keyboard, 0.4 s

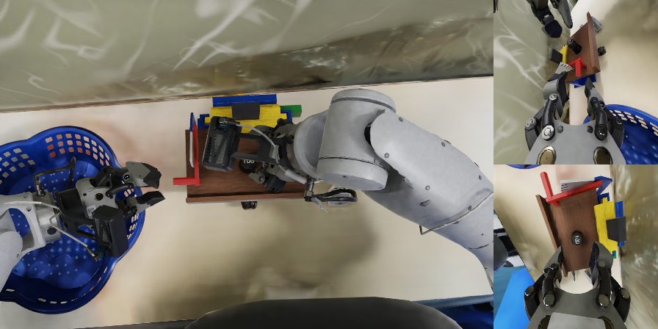R 19 738 223, -44 88 18, 18 -11 98, 50. L -145 759 184, 89 29 35, 3 73 -68, 30. Camera 908, 0 96 28, 100 0 0

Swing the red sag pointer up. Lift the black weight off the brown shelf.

L> d1
